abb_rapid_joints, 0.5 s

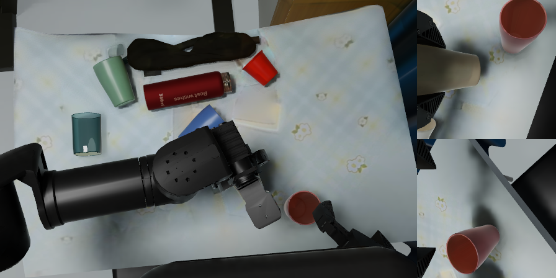R joints 38 -61 53 -130 109 36 66, 116 -255 130, 43 -18 -89, 58 80 12, 108. L joints -38 23 -90 -101 -52 16 -73, 231 -54 96, 6 -15 -99, -37 92 -16, 66. Camera 159 19 1009, 15 -1 -99, -9 -100 0
T_ROB_R: MoveAbsJ [37.9,-60.9,53.0,-129.7,109.1,35.5,65.5], vmax, fine, tool0;
T_ROB_R: g_MoveTo 107.7;
T_ROB_L: MoveAbsJ [-37.6,22.8,-89.5,-101.0,-52.0,15.5,-73.2], vmax, fine, tool0;
T_ROB_L: g_MoveTo 66.1;

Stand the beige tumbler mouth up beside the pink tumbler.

T_ROB_R: MoveAbsJ [33.3,-60.4,51.6,-131.5,101.7,30.4,64.4], vmax, fine, tool0;
T_ROB_R: g_MoveTo 107.8;
T_ROB_L: MoveAbsJ [-37.7,26.6,-100.5,-110.0,-70.6,14.5,-70.4], vmax, fine, tool0;
T_ROB_L: g_MoveTo 61.4;
